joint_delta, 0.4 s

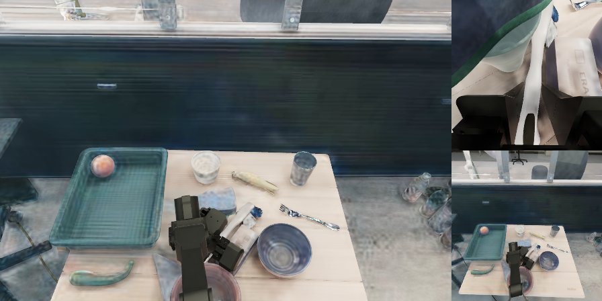R joints 8 132 98 -35 25 39, 520 2 20, 39 -36 -85, -60 -80 7, 27. Camera 135 12 828, 67 -4 -74, -3 -100 2

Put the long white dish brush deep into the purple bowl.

R499503503501500500473
